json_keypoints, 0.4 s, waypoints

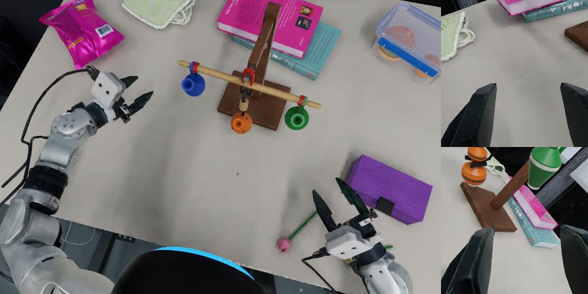R 268 -157 143, 74 67 0, 51 -56 65, 42. L 405 250 102, 86 -43 -28, -48 -86 -16, 42. Camera 88 -9 693, 36 9 -93, 25 -97 0
{"right": {"points": [179.5, -237.6, 143.5, 252.5, -139.6, 122.7, 284.2, -174.2, 163.1]}, "left": {"points": [302.2, 301.8, 134.7, 390.4, 223.3, 96.8, 420.5, 277.1, 106.6]}}

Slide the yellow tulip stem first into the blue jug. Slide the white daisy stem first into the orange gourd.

{"right": {"points": [147.6, -282.4, 172.5, 213.3, -203.0, 106.7, 243.1, -211.9, 142.7]}, "left": {"points": [289.9, 335.7, 142.6, 379.1, 295.0, 69.5, 389.4, 341.6, 71.6]}}
